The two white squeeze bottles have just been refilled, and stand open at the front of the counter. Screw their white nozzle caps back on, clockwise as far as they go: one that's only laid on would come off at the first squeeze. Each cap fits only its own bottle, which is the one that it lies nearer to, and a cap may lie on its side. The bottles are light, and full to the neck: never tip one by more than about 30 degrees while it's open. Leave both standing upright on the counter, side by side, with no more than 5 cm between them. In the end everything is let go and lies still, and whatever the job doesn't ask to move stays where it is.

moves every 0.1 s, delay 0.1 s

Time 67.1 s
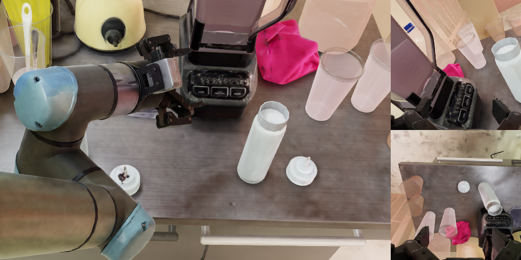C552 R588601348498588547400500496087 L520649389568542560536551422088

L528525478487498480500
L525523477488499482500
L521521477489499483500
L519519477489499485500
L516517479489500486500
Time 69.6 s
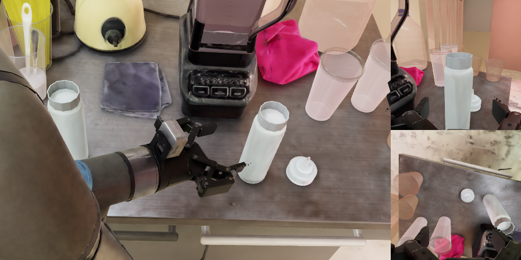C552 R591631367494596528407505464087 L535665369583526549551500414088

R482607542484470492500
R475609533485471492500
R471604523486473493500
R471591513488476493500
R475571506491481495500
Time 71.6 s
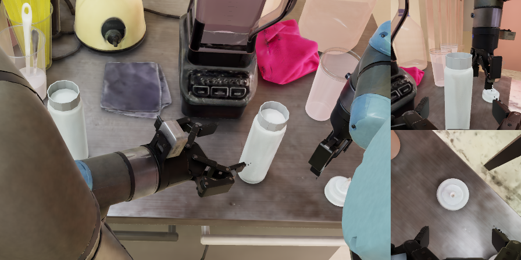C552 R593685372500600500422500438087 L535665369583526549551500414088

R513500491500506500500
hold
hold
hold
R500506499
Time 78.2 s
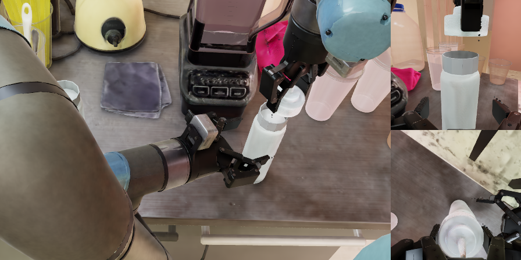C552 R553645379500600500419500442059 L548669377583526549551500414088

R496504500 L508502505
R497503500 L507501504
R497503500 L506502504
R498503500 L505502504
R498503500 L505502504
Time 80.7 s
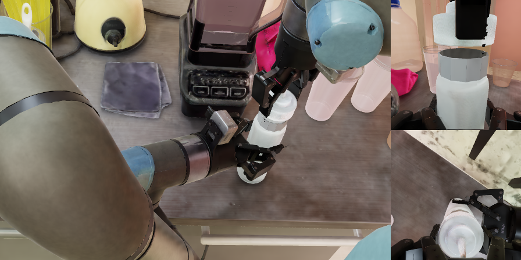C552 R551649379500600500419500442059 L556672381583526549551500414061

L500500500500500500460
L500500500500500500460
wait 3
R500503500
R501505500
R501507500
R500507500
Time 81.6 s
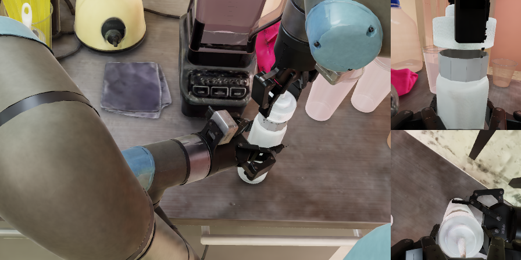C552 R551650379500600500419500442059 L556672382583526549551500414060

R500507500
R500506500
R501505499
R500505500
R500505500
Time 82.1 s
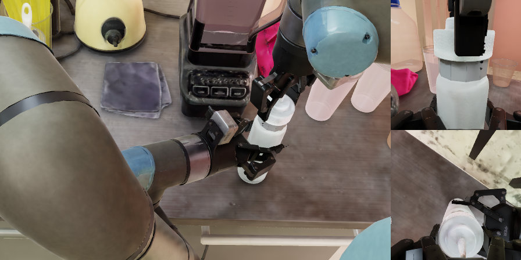C552 R551652379500600500419500442059 L556672382583526549551500414060

R500504500
R500503500
R500503500
R500503500
R500503500
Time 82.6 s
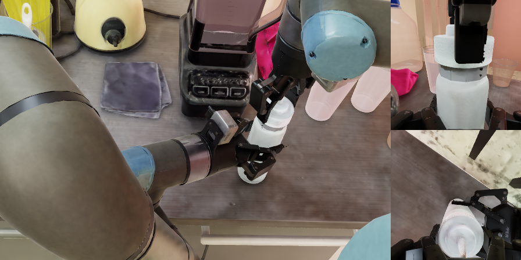C552 R551653379500600500419500442059 L556672382583526549551500414060

R500503500
R500503500
R500503500
R500503500
R500502500
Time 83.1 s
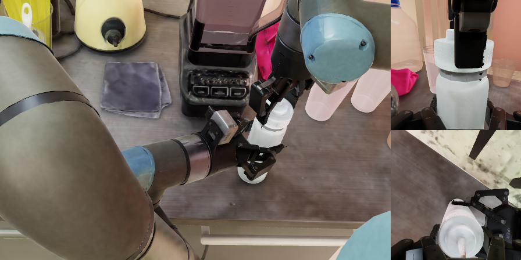C552 R551654379500600500419500442059 L556672382583526549551500414060

R500502500
R500503500
R500502500
R500502500
R500502500
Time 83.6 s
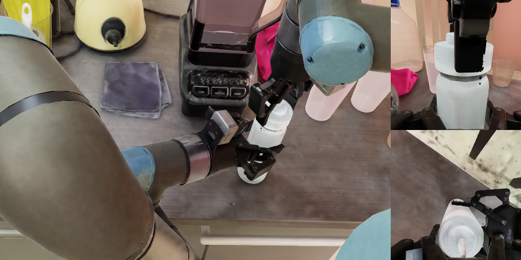C552 R551655379500600500419500442059 L556672382583526549551500414060

R500502500
R500503500
R500503500
R500503499
R500502499
R500502499
R500502499
R500502499
R501502499
R501502499
R500502499
R500503499
R500503499
R501503499
R501503499
R500503499
R501503499499517500490
R501503499499534500490
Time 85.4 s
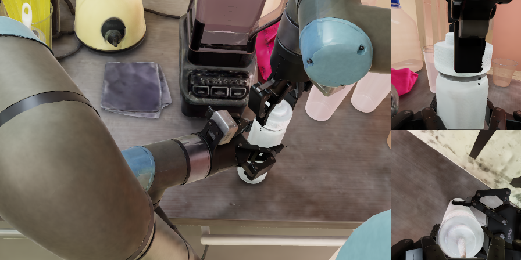C552 R551655380500600501416500445059 L556672382583526549551500414060

R501503499499547500490
R501503499499546500490
R501503499500529500490
R501503499500512500490
R501502499
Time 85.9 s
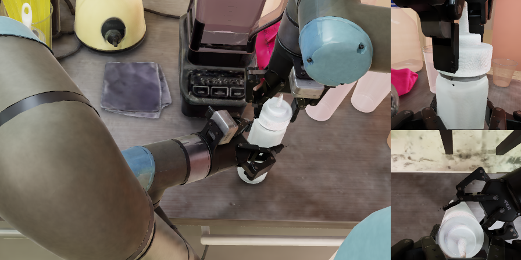C552 R551655380500600501400500497059 L556672382583526549551500414060

R500502499
R501502499
R501502499
R501502499
R501502499
R501502499
R501502499
R501502499
R500502499
R501502499
R501502499499517500490
R501503499499534500490
R501503498499547500490
R501503498499546500490
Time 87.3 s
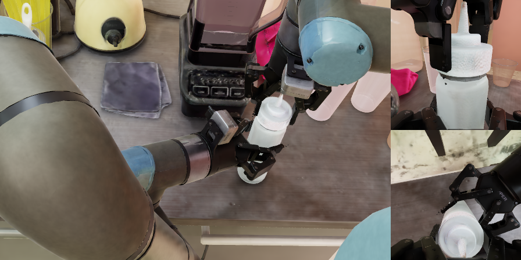C552 R551655380500600501405500531059 L556672382583526549551500414060

R501503498499529500490
R501502499499512500490
R501502499
R501502499
R501502499
R501502499
R501502499
R501502499
R501502499
R501502499
R501502499
R501502499
R501502499
R501502499500517500490
R501502499500534500490
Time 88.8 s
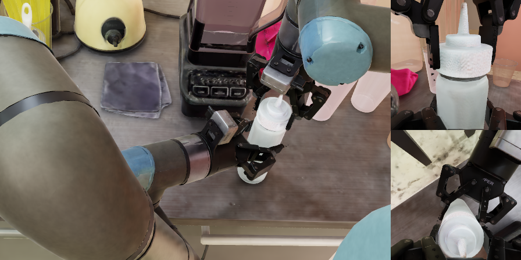C552 R551656379500600500418500557060 L556672382583526549551500414060

R501501499500547500490
R501500499500547500490
R501500499500530500490
R501500499500512500490
hold
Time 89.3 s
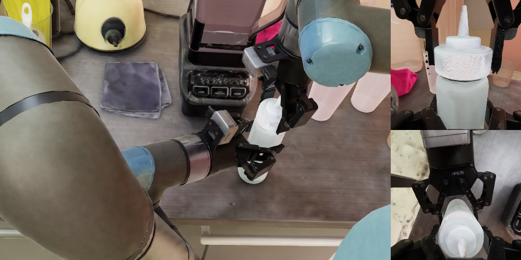C552 R551656379500600500460500592060 L556672381583526549551500414060

hold
hold
hold
R501501499499509500490
R501501499499517500490
R501502499500524500490
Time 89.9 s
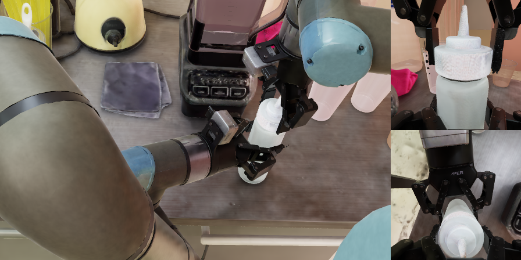C552 R552656379500600500469500595060 L556672381583526549551500414060

R500502500500523500490
R500502500500524500490
R500502500500523500490
R500501500500523500490
R500501500500523500490
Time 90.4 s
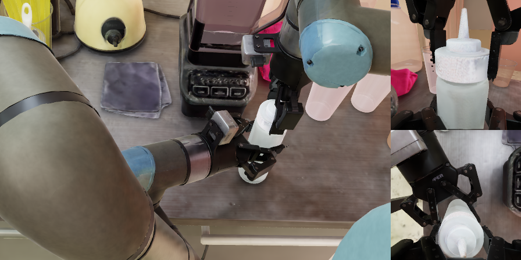C552 R552657379500600500505500600060 L556672381583526549551500414060

R500501500500523500490
R500501500500523500490
R500500500500523500490
R500499499500524500490
R500499499500537500490
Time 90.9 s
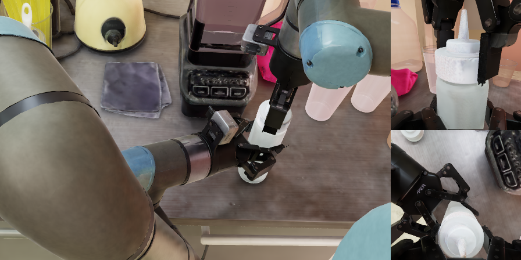C552 R552657379500600500546499589060 L556672381583526549551500414060

R500499499500549501490
R500500499500558501490
R500500499500558500490
R499500499499558500490
R499500499499558500490
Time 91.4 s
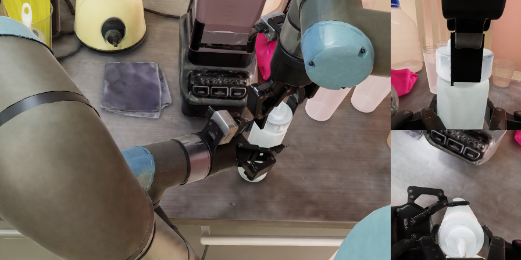C552 R552657378500600500598500520060 L556672382583526549551500414060

R499500500500537500490 L500500500500500500460
R500499502501516500490 L501500499500500500460
L500500500500500500460
L500500499500500500460
L500500499500501500460
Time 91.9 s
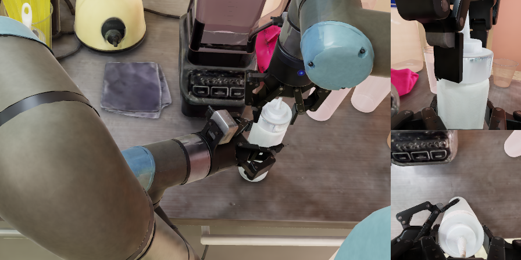C552 R551657378500600500600500497060 L556672382583526549551500414060

hold
hold
L501500500500500500528
L500500500500500500528
R500499500 L500499500500500500528
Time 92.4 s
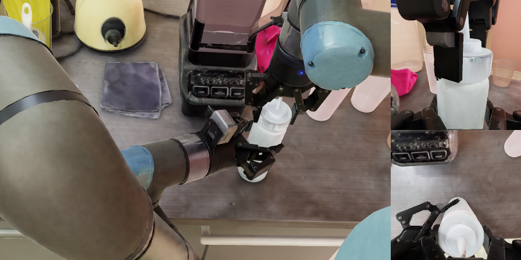C552 R551657379500600500600500497060 L556672382583526549551500414072

R500498500 L500498500500500500521
R500495500 L500494500500500500510
R500491500 L500491500
R500492500 L499493500
R500496500 L499497500
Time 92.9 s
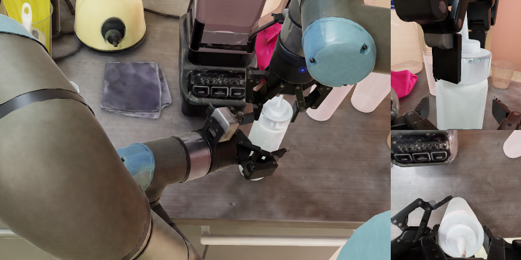C552 R551654379500600500600500497060 L556669381583526549550500414087

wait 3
R500502500 L497500499
R500504501499500500490 L494500497
R500505501 L493500496
R500506501 L493499496
R500505501 L493499496
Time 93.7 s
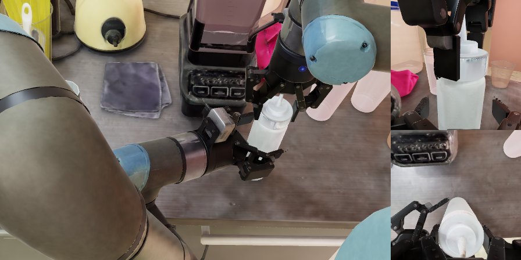C552 R551655379500600500600500497060 L553669380583526549550500414087

R500506501 L493499496
R500505499499500500490 L493500496
R500503499 L494500496
R500503499 L494500496
R500502500 L494500496
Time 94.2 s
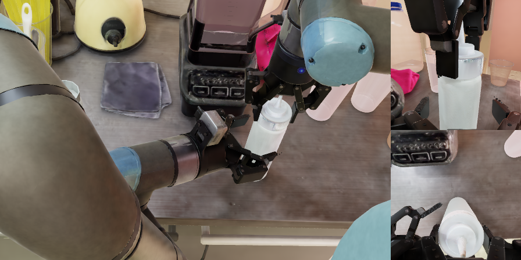C552 R551656379500600499600500497060 L551669378583526549550500414087

R500502500499500500520 L494500496
R500501500499500500520 L494500497
R500494500499500500520 L495496497
R500488500500500500514 L495494497
R500483500 L495491497
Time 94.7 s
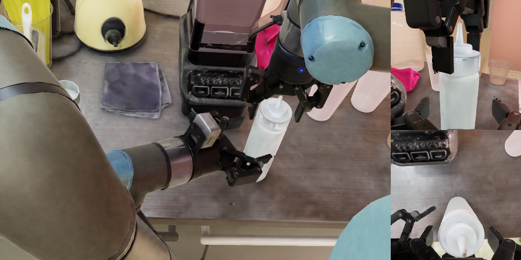C552 R551655379500600498600500497079 L548668377583526549550500414087

R500483500 L495492497
R500483500 L495492497
R500483500 L495492497
R500482500 L495492497
R500482500 L495492497
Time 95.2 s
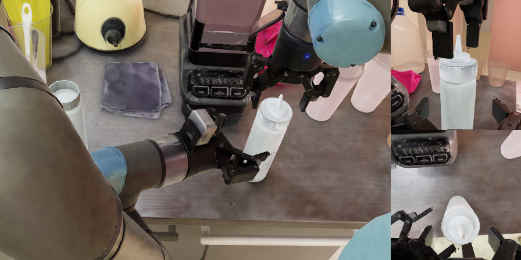C552 R551648379500600498600500497079 L546664376583526549550500414087

R500482500500500500508 L495492497
R500483500500500500508 L495492497
R500488500500500500507 L496494498
R500494500 L498497499
R500498500 L499498500
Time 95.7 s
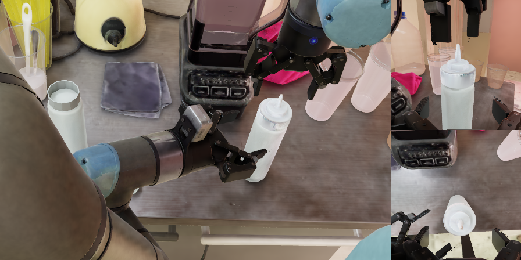C552 R551642379500600498600500497087 L544661375583526549550500414087

R500498500 L499498499
R500498500 L498498499
R500498500 L498498499
L499498500
L499498500
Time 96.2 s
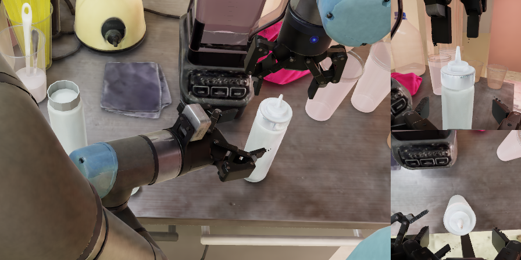C552 R551642379500600498600500497087 L543660374583526549550500414087

R500499500500481500500
R500499500500463501500
R500500500500449501500
R499500500500450501500
R500500500500450501500
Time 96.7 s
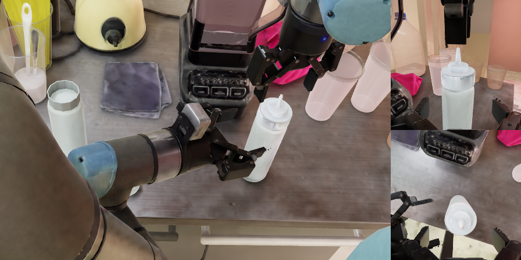C552 R552641379500600498584501555087 L543660374583526549550500414087

R499500500500450501500
R499501500500468501500
R499501501500486500500
hold
hold
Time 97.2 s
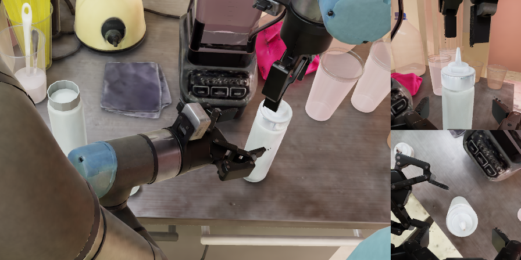C552 R552641379500600498559501581087 L543660374583526549550500414087

hold
L495502497500499500500
L479506490500497501500
L458510480501494501500
L440510471502492502500
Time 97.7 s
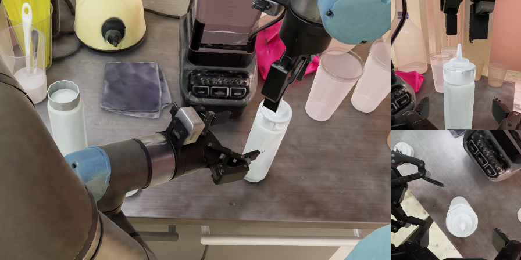C552 R551641379500600498559501581087 L536662371581527552553501415087

L428508465503490502500
L423503464503490502500
L426498466503491502500
L439495472502493501500
L460494482502495501500
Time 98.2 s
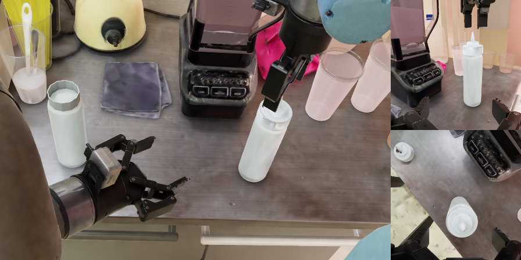C552 R551641379500600498559501581087 L503663357572526564565506424087

L483497492
L496499498
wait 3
L494500503500499500500
L476502510499497499500
L452504518498493499500
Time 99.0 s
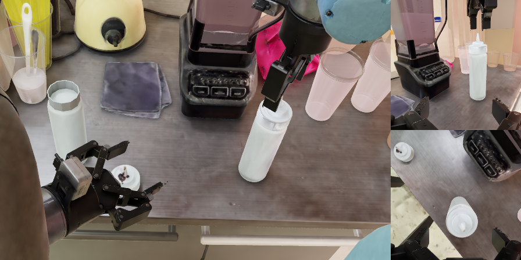C552 R551641379500600498559501581087 L496663357570526567567507427087

L430505522497490498500
L418505520497488498500
L414505515498488497500
L420505509498489497500
L435504504499491497500
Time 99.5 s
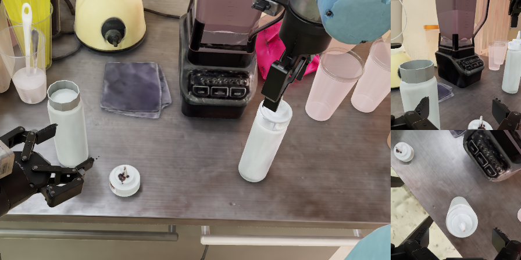C552 R551641379500600498559501581087 L461665366559526577579502439087

L458502500499494498500
L481502499
L495501500
hold
hold
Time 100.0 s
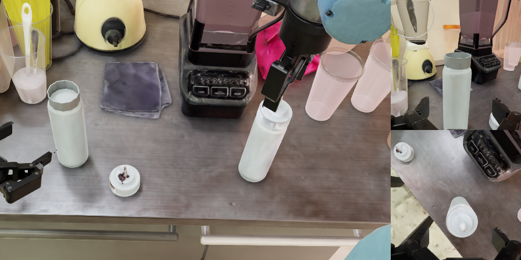C552 R551642379500600498558501581087 L450665367555526580582500443087

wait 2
R487509502500494500500
R451533505501478500500
R403565501501457500500
R367589486500442500500
R408562484500460500500
R411562470500461500500
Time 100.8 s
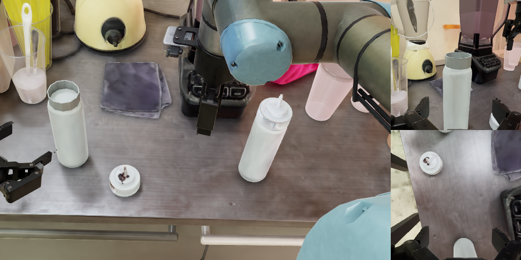C552 R511668378500600500500500600087 L450665367555526580582500443087

R417559462500463500500
R414561457500461500500
R463528478500482500500
R492508493500495500500
R501501499
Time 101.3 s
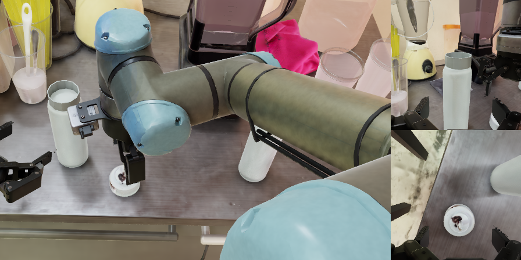C552 R487684368500600500465500594087 L450665367555526580582500443087

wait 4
R500507499
R500513499
R500517500
R499516500
R499516501
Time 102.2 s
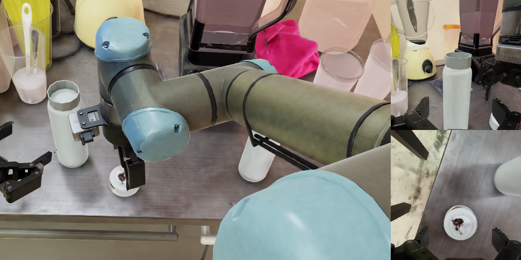C552 R487689368500600500465500594087 L450665367555526580582500443087

R499517500
R499516500
R499515500
R499513500
R499513500
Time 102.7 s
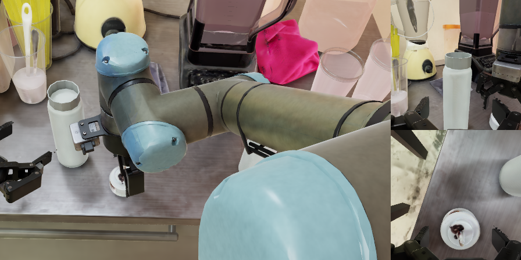C552 R487696368500600500465500594087 L450665367555526580582500443087

R499512500
R499511500
R499508499500500500460
R500505499500500500460
R500502499500501500460
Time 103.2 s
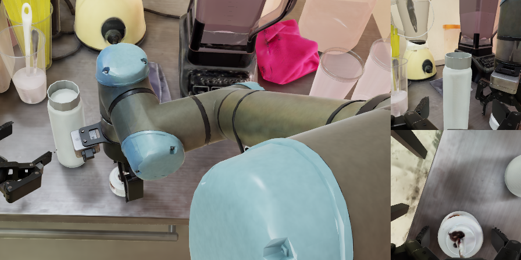C552 R487700368500600500465500594065 L450665367555526580582500443087

R500501500500501500460
R499500500500500500460
R499500500500500500460
R500494500500500500460
R500488500
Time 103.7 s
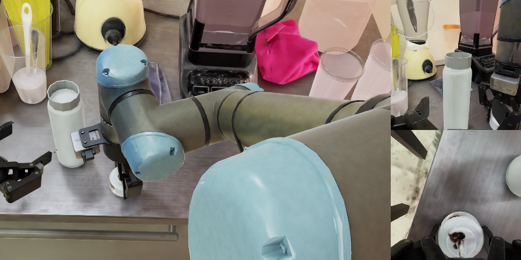C552 R487700368500600500465501594060 L450665367555526580582500443087

R499483501
R499481502
R499484501
R499487500
R499493501
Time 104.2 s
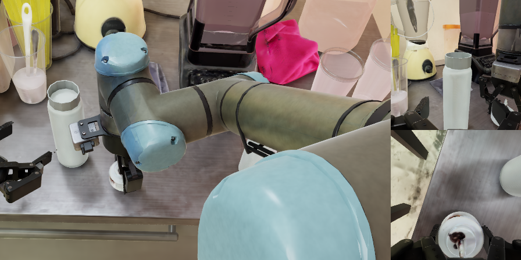C552 R487694368500600499465501594060 L450665367555526580582500443087

R499495501
R499497501
R500498501
R500498501
R500498501
R499498501
hold
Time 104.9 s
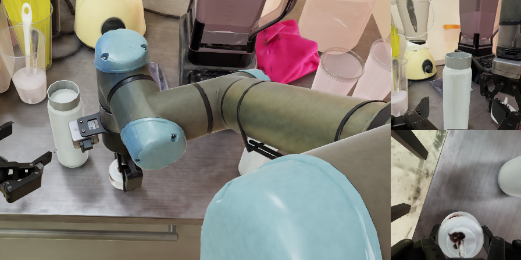C552 R487693368500600500465500594060 L450665367555526580582500443087

hold
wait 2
R498494502
R492477507
R485453514
R479431516
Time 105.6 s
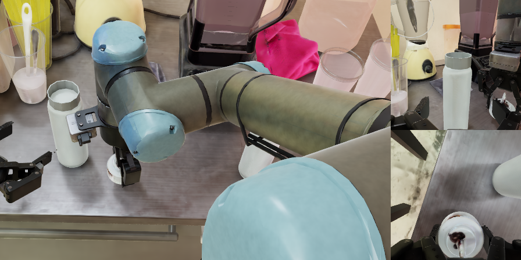C552 R484682371500600500465500594060 L450665367555526580582500443087

R478416514
R480410508
R484414502
R489428497
R494452496
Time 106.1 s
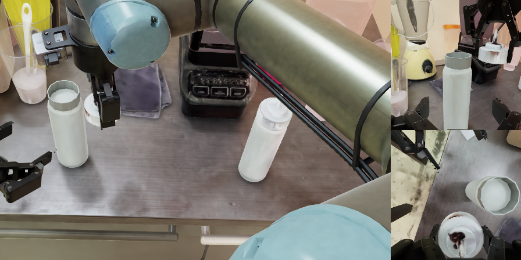C552 R476646374500600500465500594060 L450665367555526580582500443087

R498478498
R499495499
hold
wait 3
R495501503500496499490 L503501505
R489501506500491499490 L506503510
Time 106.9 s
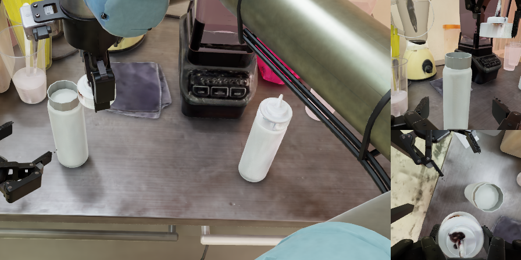C552 R475642374500600500463500593060 L451665368555526580582500443087

R486502508500488500490 L508504513
R486502507500488500490 L508505513
R487503507500489500490 L509504513
R487503507500489500490 L509504514
R489503506499491500490 L509504513
